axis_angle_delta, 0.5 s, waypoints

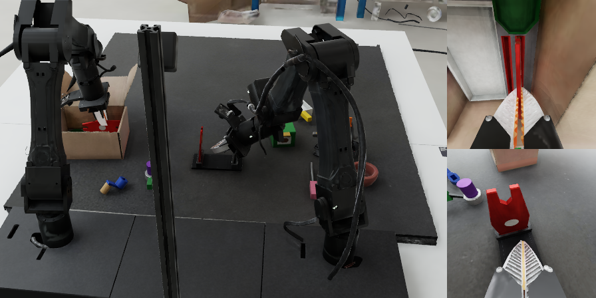R 333 -13 44, 20 75 -63, 97 -25 0, 0. L 412 297 56, 10 -13 -99, 99 12 9, 4. Camera -727 -118 813, 81 7 -59, 8 -100 0

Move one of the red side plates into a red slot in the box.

right position: 0.1 0.0 0.0; rotation: 0.25 -0.91 0.32 0.2
left position: 0.0 -0.4 -0.4; rotation: 0.11 0.58 -0.81 0.9; gripper: 0.0
